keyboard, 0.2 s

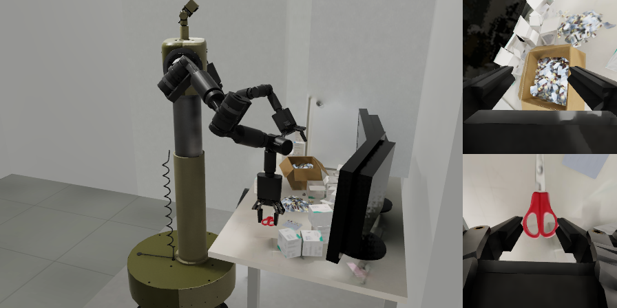R 148 823 1466, 0 100 0, 94 0 -35, 52. L 341 681 1990, 44 76 -48, -90 41 -17, 78. Base. Camera 888, 0 34 94, 100 0 0

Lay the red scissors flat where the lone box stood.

R> d1 x6 B 0 0 -0.1
